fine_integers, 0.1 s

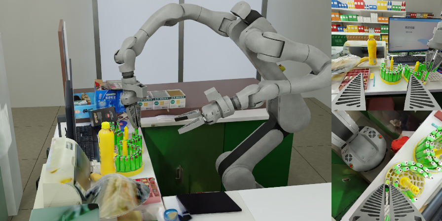R 511 -2 114, -12 9 -99, 72 69 -3, 9. L 340 249 210, 93 -2 -36, -2 -100 1, 118. Camera 567 1780 839, -10 -93 -34, -99 11 0
51125,-245,11421,-11854,-27529,-499,860,34032,24914,20971,25769,-177,17624,11842

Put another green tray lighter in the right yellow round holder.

51060,-277,11129,-11870,-27520,-486,0,34032,24913,20971,25768,-177,17624,11842
